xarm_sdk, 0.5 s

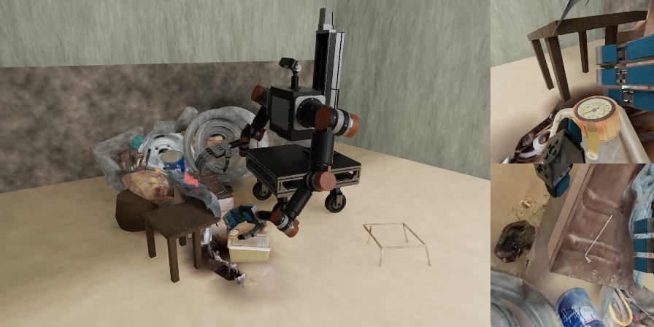R 429 -255 248, 1 -21 -98, -96 26 -7, 124, tips -102 -39 148, -153 -186 136, -123 -203 134, -95 -222 131. L 509 387 138, 87 28 -40, 37 -91 18, 44, tips -100 61 138, -109 131 141, -72 129 133, -43 141 127. Camera 943 1739 1035, -32 -88 -34, -94 34 0
right.set_servo_cartesian([428.8, -254.7, 248.1, -175.9, -11.7, -106.0])
right.set_gripper_position(744)
right.move_thumb(-102.2, -39.4, 148.1)
right.move_index(-153.1, -186.5, 135.9)
right.move_middle(-123.4, -203.1, 134.2)
right.move_ring(-95.3, -221.8, 131.2)
left.set_servo_cartesian([508.8, 387.0, 137.9, 156.4, -64.0, 43.7])
left.set_gripper_position(260)
left.move_thumb(-99.8, 61.2, 138.2)
left.move_index(-109.3, 131.5, 141.3)
left.move_middle(-71.5, 129.1, 132.7)
left.move_ring(-43.4, 141.3, 126.6)

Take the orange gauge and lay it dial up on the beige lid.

right.set_servo_cartesian([428.8, -254.8, 248.0, -175.9, -11.7, -106.0])
right.set_gripper_position(774)
right.move_thumb(-102.2, -39.5, 148.1)
right.move_index(-152.9, -186.3, 136.0)
right.move_middle(-123.2, -202.9, 134.3)
right.move_ring(-95.1, -221.6, 131.3)
left.set_servo_cartesian([505.9, 386.2, 134.1, 157.9, -62.5, 42.5])
left.set_gripper_position(253)
left.move_thumb(-100.0, 60.5, 138.6)
left.move_index(-109.2, 131.3, 141.2)
